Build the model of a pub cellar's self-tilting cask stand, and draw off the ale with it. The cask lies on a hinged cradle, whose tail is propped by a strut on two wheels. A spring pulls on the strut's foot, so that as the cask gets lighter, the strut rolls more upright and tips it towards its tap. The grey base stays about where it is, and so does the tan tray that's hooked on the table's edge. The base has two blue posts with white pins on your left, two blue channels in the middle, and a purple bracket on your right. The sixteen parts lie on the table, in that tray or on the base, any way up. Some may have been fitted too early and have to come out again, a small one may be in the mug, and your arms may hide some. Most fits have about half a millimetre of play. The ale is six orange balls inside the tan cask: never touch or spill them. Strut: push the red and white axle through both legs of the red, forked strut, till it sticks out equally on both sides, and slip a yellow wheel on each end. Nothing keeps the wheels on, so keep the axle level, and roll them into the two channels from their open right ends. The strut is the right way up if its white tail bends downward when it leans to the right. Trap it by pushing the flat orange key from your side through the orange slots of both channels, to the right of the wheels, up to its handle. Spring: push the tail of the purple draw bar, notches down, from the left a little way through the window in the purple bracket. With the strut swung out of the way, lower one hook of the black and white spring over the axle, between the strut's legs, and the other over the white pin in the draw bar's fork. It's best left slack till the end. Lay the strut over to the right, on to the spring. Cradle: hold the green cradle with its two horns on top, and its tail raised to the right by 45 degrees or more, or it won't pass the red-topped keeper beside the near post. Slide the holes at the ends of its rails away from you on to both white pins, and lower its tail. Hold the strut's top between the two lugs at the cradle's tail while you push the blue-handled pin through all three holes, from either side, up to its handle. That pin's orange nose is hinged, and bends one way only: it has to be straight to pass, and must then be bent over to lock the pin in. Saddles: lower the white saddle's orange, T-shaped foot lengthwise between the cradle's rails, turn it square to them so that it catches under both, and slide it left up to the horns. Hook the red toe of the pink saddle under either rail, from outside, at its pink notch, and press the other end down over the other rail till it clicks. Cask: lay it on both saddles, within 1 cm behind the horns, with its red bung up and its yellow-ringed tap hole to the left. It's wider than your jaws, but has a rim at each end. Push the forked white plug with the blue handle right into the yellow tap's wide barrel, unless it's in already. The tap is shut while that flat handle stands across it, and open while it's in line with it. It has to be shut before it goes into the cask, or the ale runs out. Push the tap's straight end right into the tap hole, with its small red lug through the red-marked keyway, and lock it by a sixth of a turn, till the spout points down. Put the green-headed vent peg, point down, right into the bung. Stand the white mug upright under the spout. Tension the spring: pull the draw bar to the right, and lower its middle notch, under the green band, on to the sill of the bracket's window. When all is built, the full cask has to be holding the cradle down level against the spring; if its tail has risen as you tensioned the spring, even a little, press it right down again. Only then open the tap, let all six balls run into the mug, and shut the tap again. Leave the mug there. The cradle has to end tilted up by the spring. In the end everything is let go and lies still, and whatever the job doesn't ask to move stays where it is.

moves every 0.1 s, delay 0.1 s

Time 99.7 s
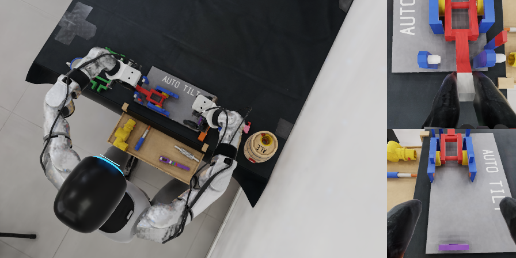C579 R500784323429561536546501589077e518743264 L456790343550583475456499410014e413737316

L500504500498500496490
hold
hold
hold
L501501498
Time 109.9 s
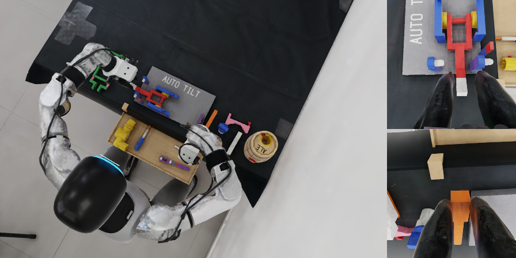C579 R510793303509598515414500550018e526732257 L456783343553580474456500410022e410734316

hold
hold
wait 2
R495490490501499500490 L501489493502498496500
R490479480502499500490 L503478486504496491500
R476478478503498501490 L506476478506495487500
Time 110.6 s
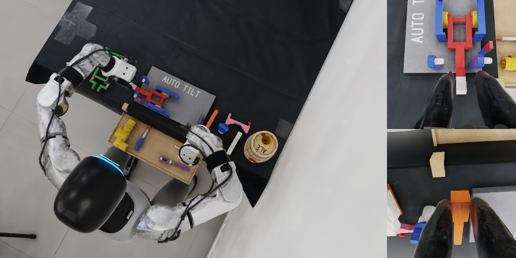C579 R510789300510598517414500551018e526731256 L455780342556580478459503409022e406733314

R463484482502497502490 L512481474506495485500
R468492489502497502490 L511488480505497488500
R469497491 L511492482505496487500
R465501492 L510497482506495486500
R470501494501499500490 L506497485505496489500
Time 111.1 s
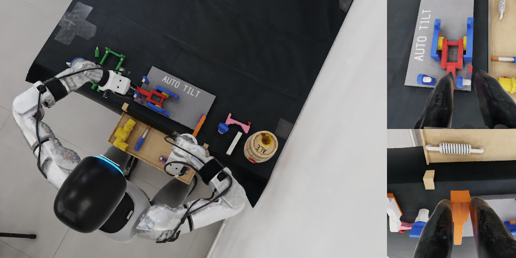C579 R496784295507598519412497547018e527731255 L457777333571570488468516407022e394729309

R471504495 L508500484507496488500
R469508496501499499490e487507524 L508505482508495487500
R472508496e488502523 L505506483506496489500
R474511497 L506510483507497489500
R470516497499500499490 L505518482507496488500
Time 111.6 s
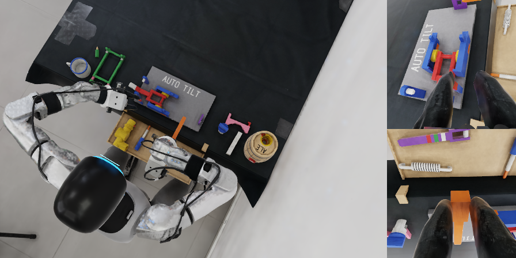C579 R485786293508598520412498547018e521734264 L460779327582557500480528406022e390732304

R473513499 L504518482506497490500
R482513502e482502520 L504520485505498491500
R486513503500501498490e483497519 L501524488505498493500
R484514501 L501526487504498494500
R485515499 L498516492503500498500
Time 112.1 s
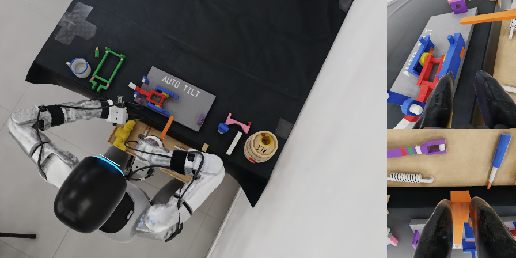C579 R473790295508597521411498545018e514736272 L463789321589544508490537408022e389739301

R488512503499500499490 L498507495
R488512504e485499512 L498503496
R491510502e487496510 L498503495
R494509500 L498503495
R495508500 L498502496
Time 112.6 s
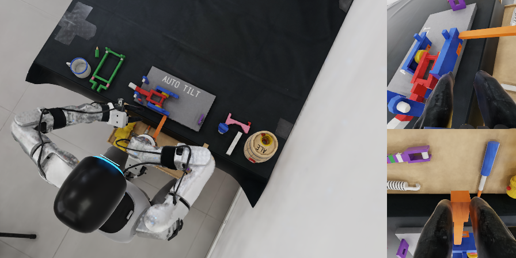C579 R469794296509597521411499545018e508736276 L462790320589544509490539408022e390742300

R495507501 L499502497
R495506501 L499501497
R495506501e492497506 L499501498
R494506500e491497506
R495507500
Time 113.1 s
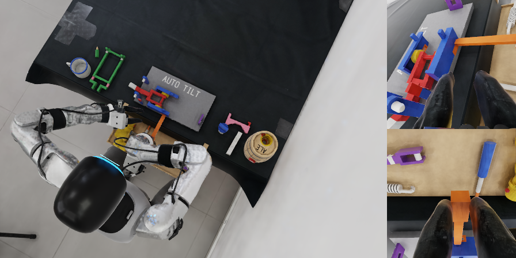C579 R467796298509597521411499545018e506736278 L462791319589544508489538408022e389742300

R496506499
R498504499
R499503497
R498502497
R498502497
R498502497
R498502498
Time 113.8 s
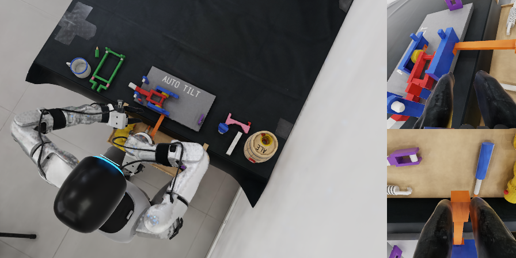C579 R467797298510597520411499546018e504736279 L462791319589544508489538408022e389742300

R499501499
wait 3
R500502500500500499490
R500504501
R501503502
R501501503
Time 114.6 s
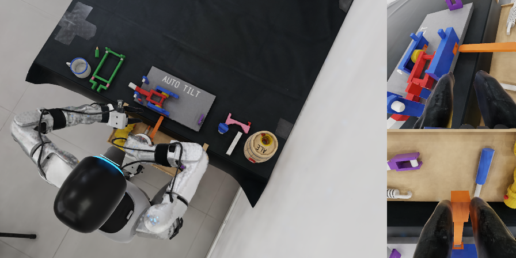C579 R466798297510598519411500545018e504736279 L462791319589544508489538408022e389742300

R501500502
hold
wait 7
R501500502
R502500504501500500490
R502500505
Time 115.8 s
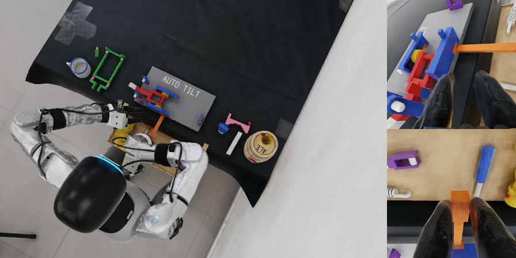C579 R466798298510597520411500545018e504737279 L462791319589544508489538408022e389742300

R502499506
R502499506
R502498506
R502498504
R501498502
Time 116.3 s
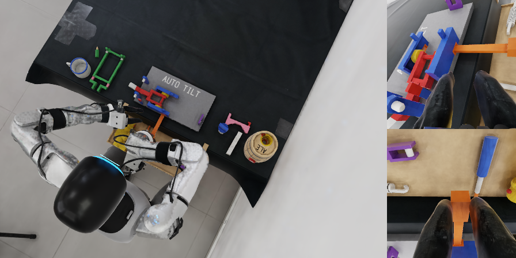C579 R467798300510597521411500545018e504736279 L462791319589544508489538408022e389742300

hold
hold
hold
hold
hold
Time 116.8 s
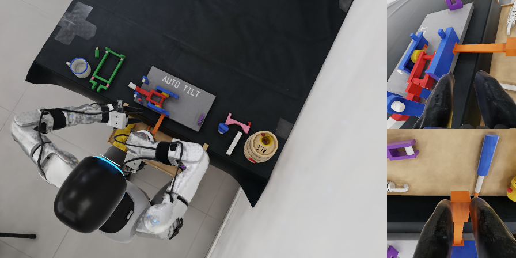C579 R468798300510597521411500545018e504736279 L462791319589544508489538408022e389742300

hold
hold
hold
R502500506
R505500510
R507500514
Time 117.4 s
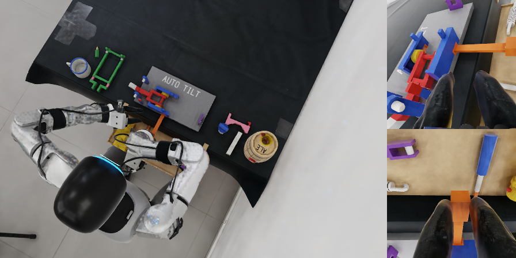C579 R468798302510597521411499545018e504735279 L462791319589544508489538408022e389742300

R508500514
R508501515
R508501515
R507501514
R507500512
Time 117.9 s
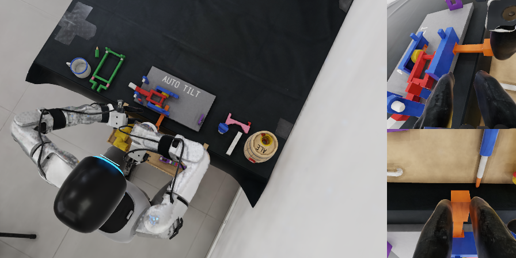C579 R471798308510597521410500544018e505734279 L462791319589544508489538408022e389742300

R506500510
R504500507
R504500507
R504500507
R504500508
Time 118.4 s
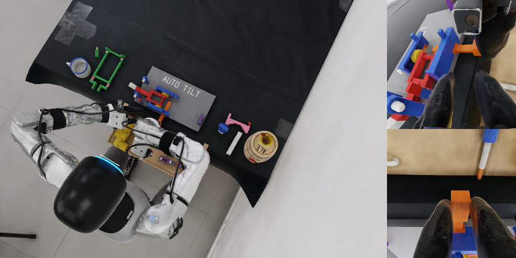C579 R472798310510597521410500544018e504733279 L462791319589544508489538408022e389742300

R504500508
R504500507
R503500505
R502500503
R501500502
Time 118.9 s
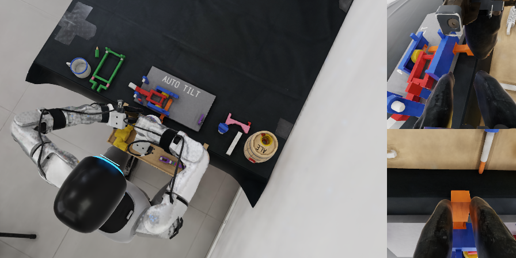C579 R473798312510597521410499544018e504733279 L462791319589544508489538408022e389742300

R501500502
hold
hold
hold
hold
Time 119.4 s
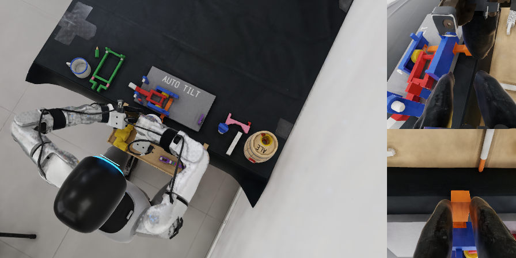C579 R473798313509597521411499545018e504733280 L462791319589544508489538408022e389742300

hold
R501500502
R502500504
R503500506
R504500507
R504500506
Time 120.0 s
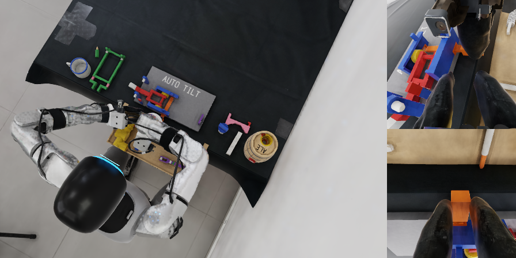C579 R474798315510597521411499545018e504733280 L462791319589544508489538408022e389742300

R504500506
R502500504
R502499504
R503499505
R503500504
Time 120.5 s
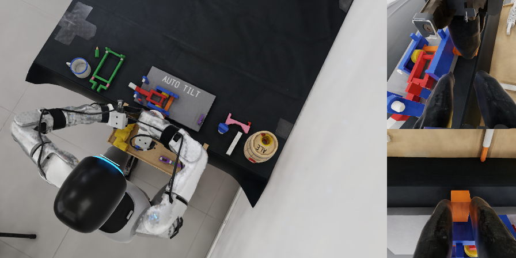C579 R475798316510597521410500544018e503733280 L462791319589544508489538408022e389742300

R502500504
R501499502
hold
hold
hold
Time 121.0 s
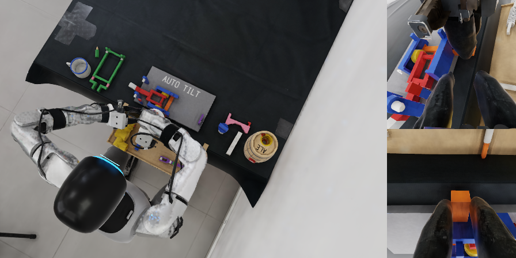C579 R475798317510597521410499544018e503732280 L462791319589544508489538408022e389742300

R501500501500501500514
R501500500500500500512
R501500500500500500510
R500501498
R500501498
R500502498
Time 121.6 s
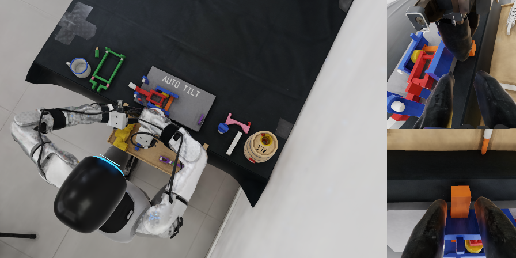C579 R476798318510597521411499545028e503732280 L462791319589544508489538408022e389742300

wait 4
R499488497
R498476495
R504473490
R511479484
R522489479
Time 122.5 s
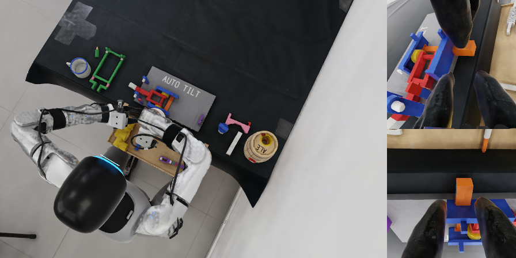C579 R479791315510597521411500546028e508728278 L462791319589544508489538408022e389742300

R525494477
R517497485
R518500484 L507504488498501505508
R523500481 L514508476495502511508
R520500485 L513507478496502510506
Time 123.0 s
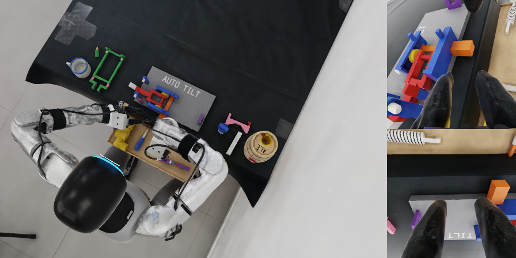C579 R491789306510597520412500547028e518725270 L464792316587549506486536408029e390742300

R518500483 L514509476495502512500
R522501481 L517510471494503513500
R520501484 L514507475495503510500
R518501483 L512509473494503512500
R523501481 L514511471493503514500
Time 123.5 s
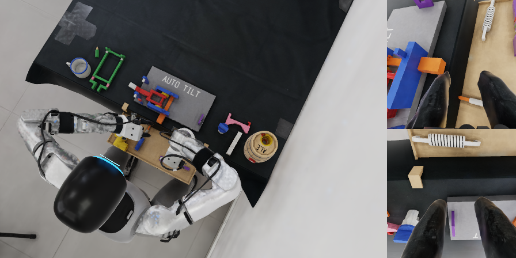C579 R499789300509597521411498546028e525722260 L470795307578563500478528406030e395745303

R520501484 L513508475494503511500
R518502483 L510510473495503513500
R522502480 L512511470494503514500
R520501483e507500476 L512507475495503511500
R519502482e505500476 L509509475495502513500
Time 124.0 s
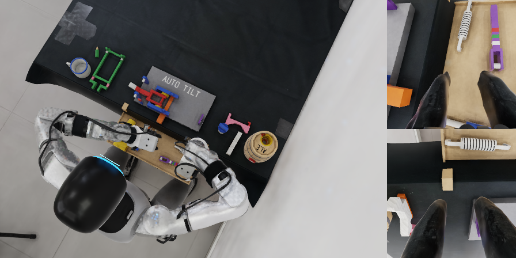C579 R511789291511597520412500547028e528720250 L477799296566575491470515406030e405750305

R523501482 L512510472495503514500
R521499486 L512507474495503510500
R518501485 L507509480496502512500
R518502485 L508508481496502512500
R521502482 L512506476495503511500
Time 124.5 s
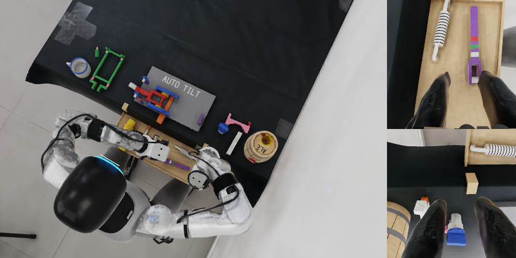C579 R519789285509597521411499546028e530718241 L482802286552584483465503406030e416755305

R513502489 L506505488498502507500
R511502490 L502502495499501504500
R511502491 L502499497
R513502490 L502498496
R510502492 L503497496
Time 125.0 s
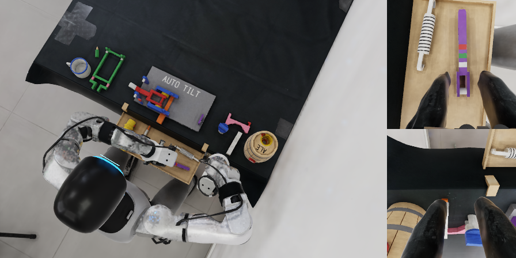C579 R524789281509597522411498545028e530717236 L482804284545587482465499406030e422757304

R508502493 L503497496
R507502493 L503497497
R507502494 L502498499
R507503494
R506503494
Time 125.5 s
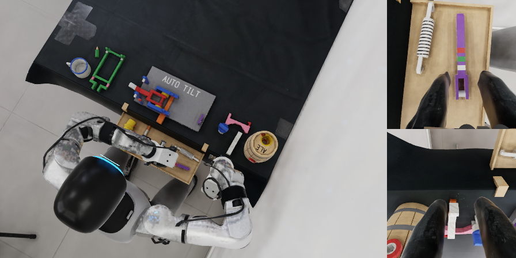C579 R527789280509597522411498545028e529717234 L483803283546587482464499407030e423757304

R506502494
R504502495
R503502497
R502502498
R502502497
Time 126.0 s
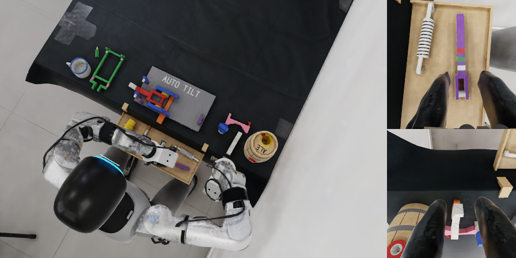C579 R528789279509597522411498545028e529717234 L483803283546587482464499407030e423757304

R501502498
R501502498
R501501498
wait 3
L503507499
L505512498
L505514498
